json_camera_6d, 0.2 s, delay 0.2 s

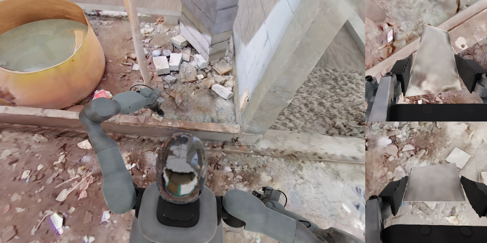R 503 472 1210, 16 9 98, 92 35 -18, 72. L -164 -51 1337, 13 32 94, 80 52 -29, 56. Camera 1540, 2 -52 -85
{"right": {"position": [0.503, 0.472, 1.210], "rotation": [0.360, -0.933, 0.029, 0.920, 0.349, -0.178], "gripper": 0.072}, "left": {"position": [-0.164, -0.051, 1.337], "rotation": [0.581, -0.790, 0.193, 0.803, 0.520, -0.290], "gripper": 0.056}}

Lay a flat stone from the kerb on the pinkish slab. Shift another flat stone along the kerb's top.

{"right": {"position": [0.570, 0.582, 1.208], "rotation": [0.483, -0.876, 0.012, 0.847, 0.463, -0.262], "gripper": 0.031}, "left": {"position": [-0.088, -0.041, 1.340], "rotation": [0.379, -0.891, 0.250, 0.922, 0.343, -0.179], "gripper": 0.014}}
